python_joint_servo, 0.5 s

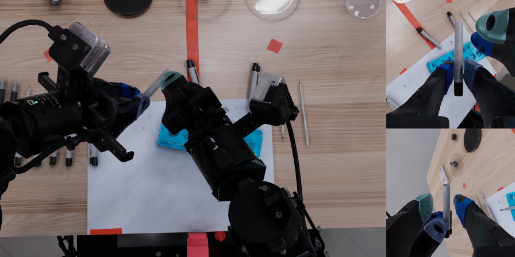R joints -16 3 -30 113 71 -33 -7, 277 24 192, 78 44 -46, -32 -35 -88, 24. L joints -1 -30 8 108 -61 -18 68, 264 65 185, 30 -70 -64, -62 -66 42, 9. Camera 157 8 698, 13 -1 -99, -3 -100 0
right.servo_j([-0.272, 0.047, -0.524, 1.966, 1.244, -0.580, -0.129])
right.gripper.move(0.024)
left.servo_j([-0.013, -0.527, 0.146, 1.878, -1.064, -0.319, 1.181])
left.gripper.move(0.009)

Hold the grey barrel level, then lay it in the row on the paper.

right.servo_j([-0.360, 0.307, -0.541, 2.027, 1.143, -0.362, -0.141])
right.gripper.move(0.017)
left.servo_j([0.046, -0.561, 0.102, 1.909, -1.093, -0.341, 1.173])
left.gripper.move(0.000)
